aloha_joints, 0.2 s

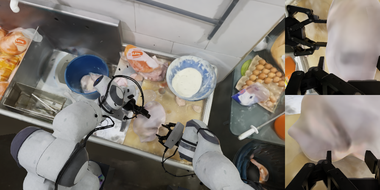R joints 40 4 -12 -159 121 140 18, 337 -22 324, 22 74 -64, 96 -28 1, 60. L joints -3 3 -7 -146 -62 127 51, 385 85 376, -15 -69 -71, 18 68 -71, 88. Camera 154 30 1518, 29 8 -95, 27 -96 0
[-0.059, 0.051, -0.124, -2.556, -1.076, 2.220, 0.895, 1.00, 0.699, 0.073, -0.205, -2.768, 2.117, 2.450, 0.319, 0.68]

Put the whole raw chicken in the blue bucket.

[-0.149, -0.106, -0.228, -2.609, -0.959, 2.322, 0.610, 1.00, 0.669, 0.068, -0.233, -2.802, 2.048, 2.416, 0.302, 0.68]
